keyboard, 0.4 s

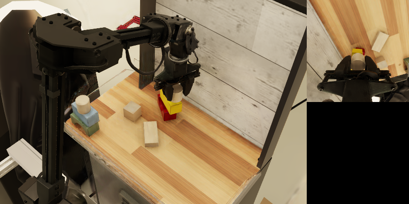R 48 576 554, 1 100 0, -91 1 -42, 28. Camera 677, 0 74 67, 100 0 0

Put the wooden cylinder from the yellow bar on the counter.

> d18 f19 s23 q6 j1 x28
